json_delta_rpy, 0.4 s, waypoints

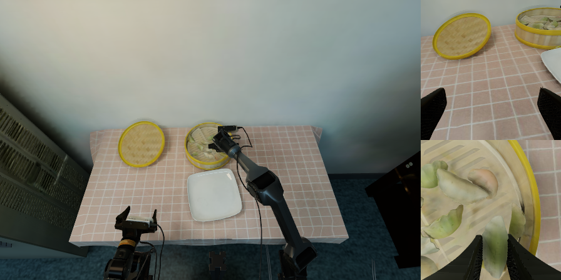R 501 -61 66, 37 -11 -92, -5 -99 10, 23. L 171 283 139, 92 -5 -38, -10 -99 -11, 99. Camera -90 0 1005, 57 1 -82, -2 -100 -2

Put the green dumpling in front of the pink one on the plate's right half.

{"right": {"position": {"x": -39.5, "y": 10.3, "z": 67.1}, "rotation": {"roll": 1.8, "pitch": -4.7, "yaw": 1.1}, "grip": 0.19}, "left": {"position": {"x": 0.0, "y": -0.1, "z": 0.1}}}
